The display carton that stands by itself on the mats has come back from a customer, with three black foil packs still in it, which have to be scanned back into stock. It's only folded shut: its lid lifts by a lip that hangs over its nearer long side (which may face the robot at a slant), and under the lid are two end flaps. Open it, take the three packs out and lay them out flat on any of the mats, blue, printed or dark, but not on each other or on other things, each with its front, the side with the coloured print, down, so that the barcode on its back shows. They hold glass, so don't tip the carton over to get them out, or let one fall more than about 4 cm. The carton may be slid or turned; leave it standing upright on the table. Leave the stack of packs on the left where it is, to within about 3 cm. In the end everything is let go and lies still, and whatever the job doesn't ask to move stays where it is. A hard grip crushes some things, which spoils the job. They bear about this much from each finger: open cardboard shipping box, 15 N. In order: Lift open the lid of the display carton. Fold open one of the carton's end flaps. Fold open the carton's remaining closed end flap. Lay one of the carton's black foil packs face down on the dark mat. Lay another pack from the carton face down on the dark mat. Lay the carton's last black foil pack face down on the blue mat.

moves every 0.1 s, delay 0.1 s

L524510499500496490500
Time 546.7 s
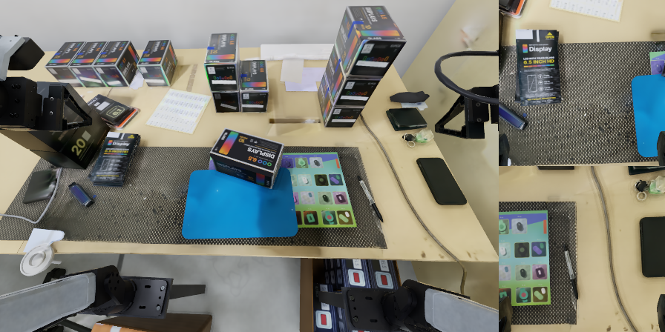C560 R591567307501589545600500497098 L414564315502589546600500495098

L548519498501491480500
L567525497502488472500
L573519498505484467500
L571514502507480464500
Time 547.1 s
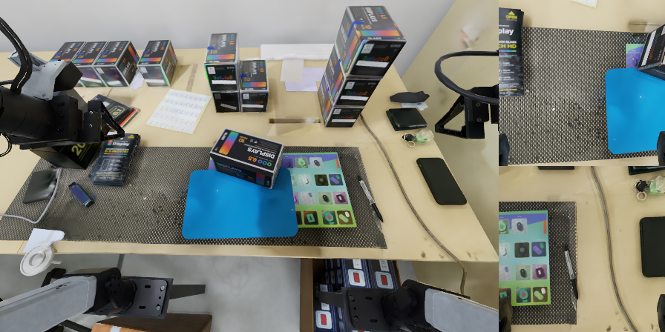C560 R591567307501589545600500497098 L427575313513590541599486500098

L570514506507478462500
L570515508506478461500
L569513510507478460500
L569511512507477460500
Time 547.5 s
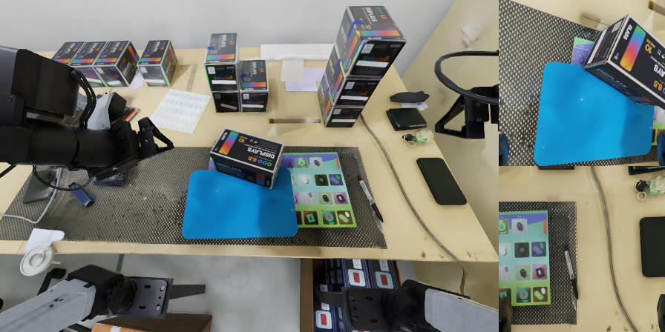C560 R591567307501589545600500497098 L449587309532583545589457515098

L568509514508477459500
L566508521509476459500
L563507526509475458500
L560507536510474458500
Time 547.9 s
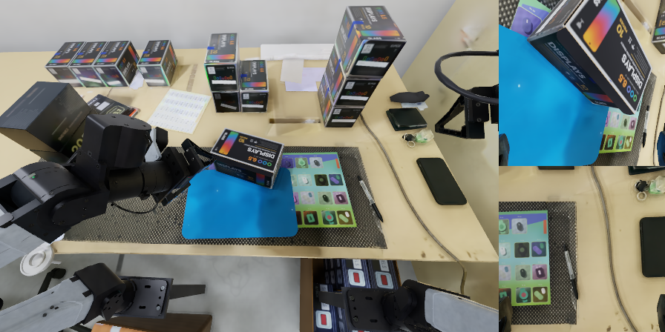C560 R591567307501589545600500497098 L470602307549571550569433528098

L559509543509475457500
L540494538510480466500
L524474530511485474500
L512457523513490480500
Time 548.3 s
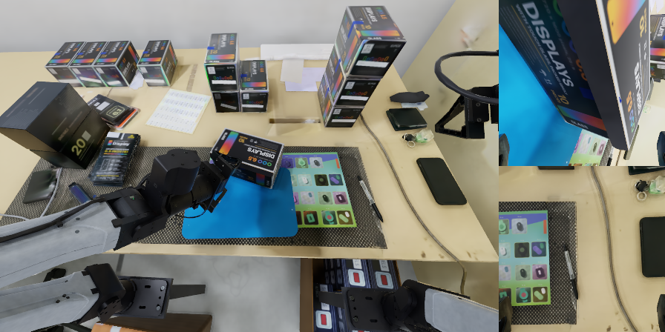C560 R591567307501589545600500497098 L484616312555559559543419540098

L508464516511493486500
L504475510507496491500
L503481507506497494500
L502486505504498496500
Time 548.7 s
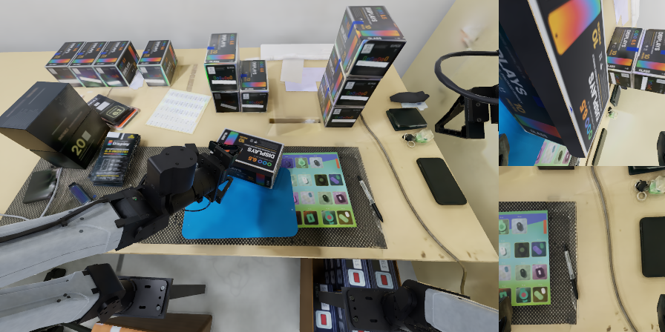C560 R591567307501589545600500497098 L487610316558548566531412536098

L501489503503499498500
L501493502
L501494501
L501495500
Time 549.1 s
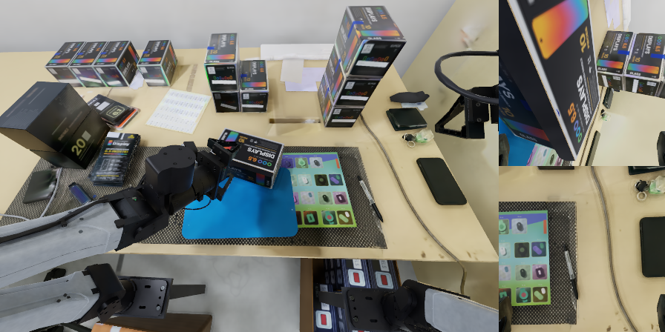C560 R591567307501589545600500497098 L487608317557545569529411535098

L501496500
L501497500
L501498500
hold
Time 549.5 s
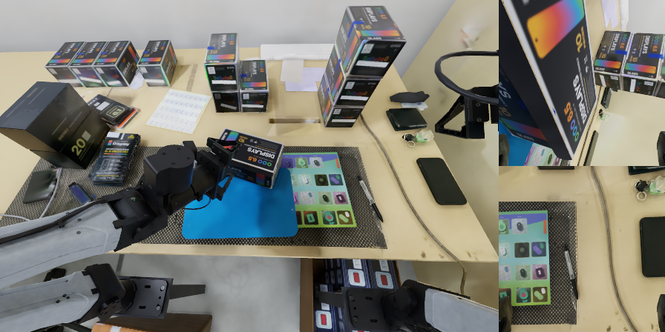C560 R591567307501589545600500497098 L487607317558544569528410534098

hold
hold
hold
hold
L500502500
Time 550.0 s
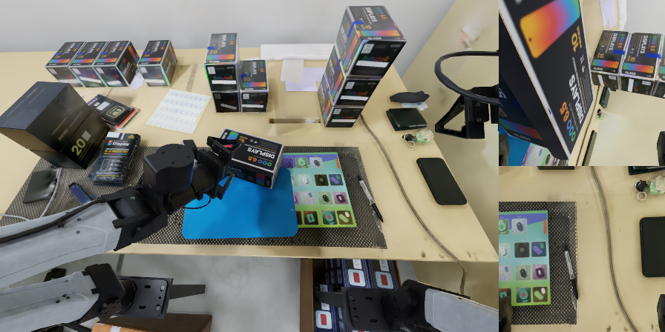C560 R591567307501589545600500497098 L487606317558543569528410533098

L500502500
L508507500502502499500
L517513500503503497500
L519522508502503499500
L514531515499502501500
